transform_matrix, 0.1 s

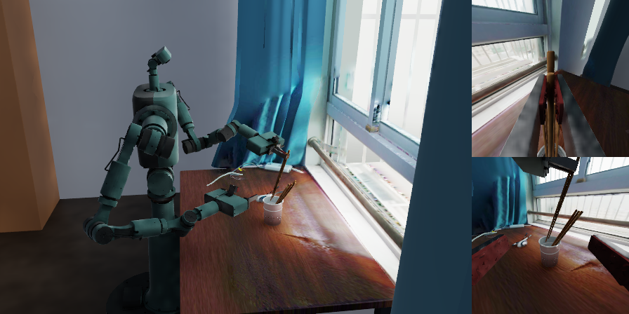R 331 -288 192, 79 61 -1, 61 -79 0, 86. L 500 -225 317, 60 -76 -25, -79 -61 -1, 6. Camera 83 -1767 889, 13 93 -34, 99 -14 0
right matrix: 0.003 0.610 0.792 0.331 0.007 -0.792 0.610 -0.288 1.000 0.004 -0.007 0.192; gripper: 0.086
left matrix: 0.147 -0.790 0.595 0.500 -0.204 -0.613 -0.763 -0.225 0.968 -0.009 -0.251 0.317; gripper: 0.006

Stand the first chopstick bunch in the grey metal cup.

right matrix: 0.003 0.610 0.792 0.331 0.007 -0.792 0.610 -0.288 1.000 0.003 -0.007 0.192
left matrix: 0.156 -0.789 0.594 0.499 -0.206 -0.614 -0.762 -0.225 0.966 -0.004 -0.259 0.303; gripper: 0.000
